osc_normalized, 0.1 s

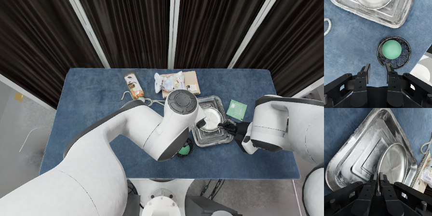R 431 -279 42, 36 54 -76, 46 60 65, 3. L 354 -51 166, 0 -1 -100, -85 -53 1, 28. Camera 187 -10 854, 38 2 -92, 2 -100 -2

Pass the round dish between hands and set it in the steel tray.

[0.000, 0.000, 0.000, 0.000, 0.000, 0.000, 1.00, -0.002, -0.001, 0.000, 0.000, 0.000, 0.000, 0.34]
